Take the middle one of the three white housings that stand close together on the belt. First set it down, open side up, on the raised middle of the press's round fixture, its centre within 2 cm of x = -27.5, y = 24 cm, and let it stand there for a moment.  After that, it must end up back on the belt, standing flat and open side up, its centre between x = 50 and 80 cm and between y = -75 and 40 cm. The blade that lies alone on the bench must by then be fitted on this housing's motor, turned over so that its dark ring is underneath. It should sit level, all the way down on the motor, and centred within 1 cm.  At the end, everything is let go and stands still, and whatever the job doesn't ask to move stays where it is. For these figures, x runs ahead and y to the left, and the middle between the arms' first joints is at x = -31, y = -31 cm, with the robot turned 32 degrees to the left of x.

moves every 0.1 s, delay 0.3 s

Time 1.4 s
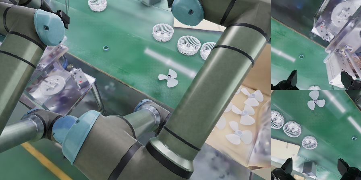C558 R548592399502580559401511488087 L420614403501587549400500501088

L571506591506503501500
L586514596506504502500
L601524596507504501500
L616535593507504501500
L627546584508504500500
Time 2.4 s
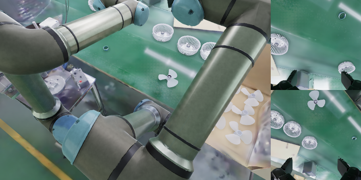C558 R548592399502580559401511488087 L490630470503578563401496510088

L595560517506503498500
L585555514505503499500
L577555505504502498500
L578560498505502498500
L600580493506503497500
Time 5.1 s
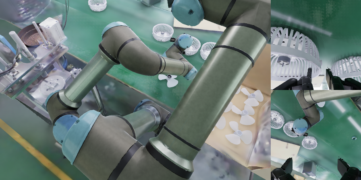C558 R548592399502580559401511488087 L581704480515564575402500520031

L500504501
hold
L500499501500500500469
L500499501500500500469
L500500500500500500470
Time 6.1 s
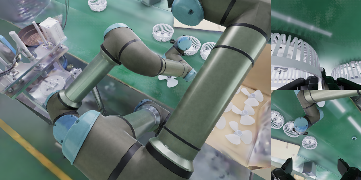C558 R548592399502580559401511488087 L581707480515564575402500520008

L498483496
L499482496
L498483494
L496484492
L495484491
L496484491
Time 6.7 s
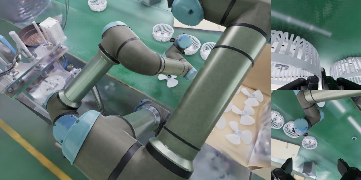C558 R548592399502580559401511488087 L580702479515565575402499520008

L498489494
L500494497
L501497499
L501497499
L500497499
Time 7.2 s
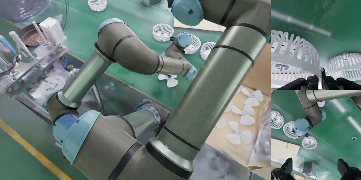C558 R548592399502580559401511488087 L579698476515565575402499520008

hold
hold
hold
hold
L499499500
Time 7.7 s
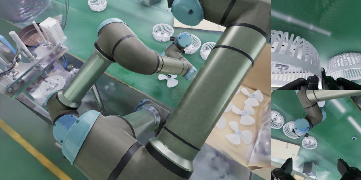C558 R548592399502580559401511488087 L579697476515564575402500520008

L495499498499498499493
L489497496497496499493
L481496493495493498493
L475494491494492498493
L467494488493489497493
L461492485492487497493
L454492481491485496493
L447491477490483497493
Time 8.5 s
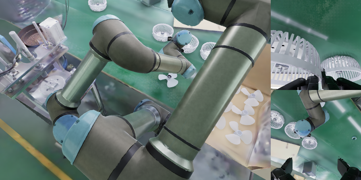C558 R548592399502580559401511488087 L570695472509569572401503510008

L441491472490481497493
L434491468490479497493
L429492464491477497493
L423492460492475498493
L419493455493474500493
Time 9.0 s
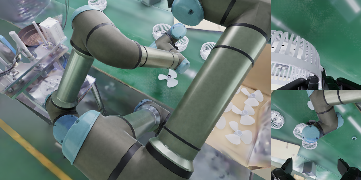C558 R548592399502580559401511488087 L546691462495579561402508481008

L414493451493473500493
L410495447494472501493
L408495445496471502493
L407497442497471503493
L407497440498472504493
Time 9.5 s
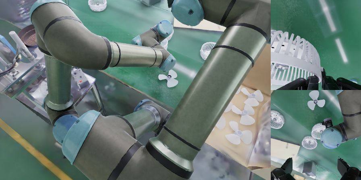C558 R548592399502580559401511488087 L509687441473585545418504443008

L407498438499472505493
L409499437501473506493
L412500437502473507493
L416501438503475508493
L420501440503476509493
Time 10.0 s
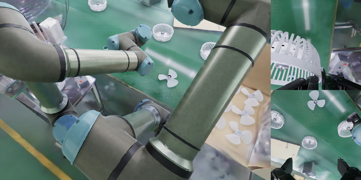C558 R548592399502580559401511488087 L466686414451583526451499413008

L425502443504478508493
L431502446504479508493
L438502450505482508493
L445502455504484509493
L453502461504486508493
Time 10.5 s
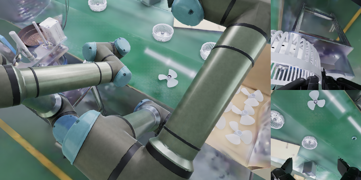C558 R548592399502580559401511488087 L430686388435575510485500401008

L461502467504488507493
L468502473503491505493
L477502480502494504493
L486501488501496503493
L494500494
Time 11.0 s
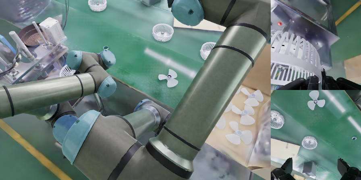C558 R548592399502580559401511488087 L411687373426567501505506400008

L498500498
hold
hold
hold
L494501500
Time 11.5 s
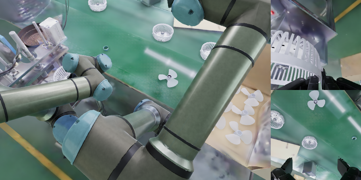C558 R548592399502580559401511488087 L406687369424565499509509401008

L488501500498500500493
L483501501
L483500501498500500493
L484501501
L484500500
L483500498
L483500498
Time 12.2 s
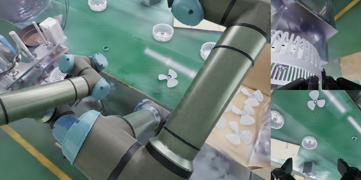C558 R548592399502580559401511488087 L400687369424565497509506401008

L483500498499500501493
L483500499
L483500498
L484500498
L487500498
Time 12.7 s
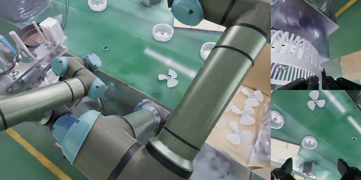C558 R548592399502580559401511488087 L392687368423564496509505401008

L488500499
L489500499
L488500499
L489500499
L490500499
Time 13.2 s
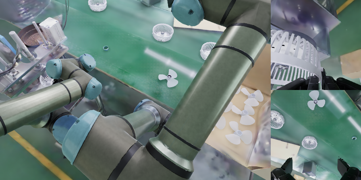C558 R548592399502580559401511488087 L387687368423564496509505401008

L491500499
L492500499
L493500499
L494500499
L494500499
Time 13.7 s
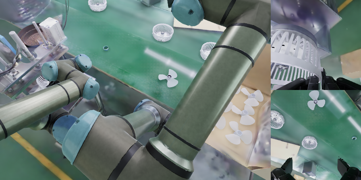C558 R548592399502580559401511488087 L382687367423564496509505401008

L494500499
L495500500
L496500500
L496500500
L496501499
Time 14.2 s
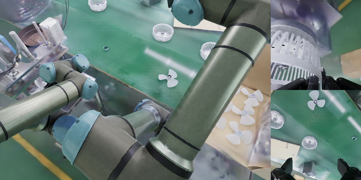C558 R548592399502580559401511488087 L380687367423564497509505401008

L497501499
L497501499
L497501500
L497501500
L497501500
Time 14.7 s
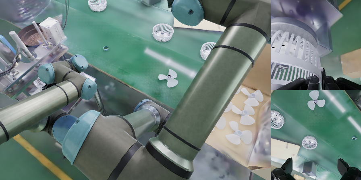C558 R548592399502580559401511488087 L378688367423564497509505401008

L497501499
L496501499
L497502500
L498502500
L499503500
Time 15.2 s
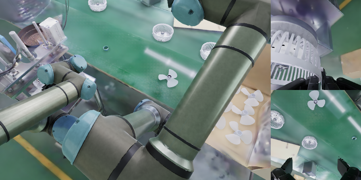C558 R548592399502580559401511488087 L377688367424564497509505401008

hold
hold
L500500499500500500526
L500500499500500500526
L500500499500500500526
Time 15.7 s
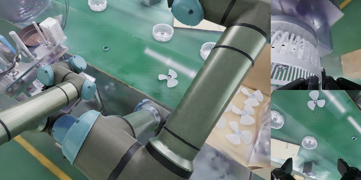C558 R548592399502580559401511488087 L377689367424564497509506401008

L500500500500500500516
hold
hold
hold
hold
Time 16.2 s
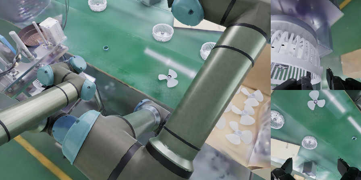C558 R548592399502580559401511488087 L377689367423564497509506401033

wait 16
L500500500500500500467
L500500500500500500467
L500500500500500500468
L500500500500500500482
L500500500500500500493
L500500500500500500493
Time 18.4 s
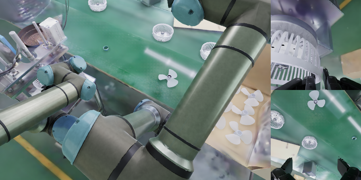C558 R548592399502580559401511488087 L377689367423564497509506401008

L500497500500500500493
L501494500
L507494501
L513497503
L517499503
L517499503
L512499502
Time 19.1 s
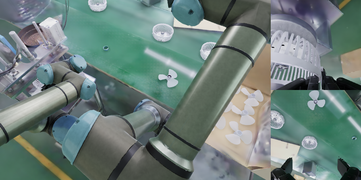C558 R548592399502580559401511488087 L379687367423564497509505401008

L511499502
L512499502
L517499503
L517500502
L517500502
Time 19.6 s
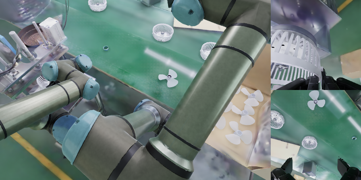C558 R548592399502580559401511488087 L385687368423564497509506401008

L517499502
L517499503
L513499502
L513499502
L514498502
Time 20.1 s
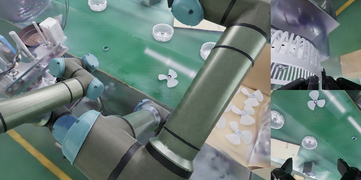C558 R548592399502580559401511488087 L391687368423564497509506401008

L517498503
L516498502
L515499502
L514499502
L513499502
